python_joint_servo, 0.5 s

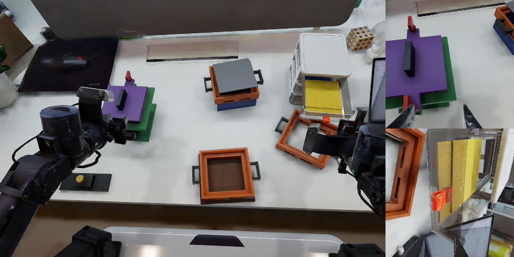R joints 4 53 30 -8 9 -84, 319 -310 149, 84 -9 -53, 53 -5 85, 27. L joints -13 50 52 -35 -3 -1, 295 256 235, 80 -14 -58, -17 -99 1, 37. Camera -11 -9 742, 48 12 -87, 6 -99 -11
right.servo_j([0.078, 0.929, 0.528, -0.139, 0.160, -1.473])
right.gripper.move(0.027)
left.servo_j([-0.223, 0.866, 0.907, -0.619, -0.046, -0.010])
left.gripper.move(0.037)

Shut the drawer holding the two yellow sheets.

right.servo_j([0.207, 0.984, 0.495, -0.066, 0.266, -1.408])
right.gripper.move(0.000)
left.gripper.move(0.038)
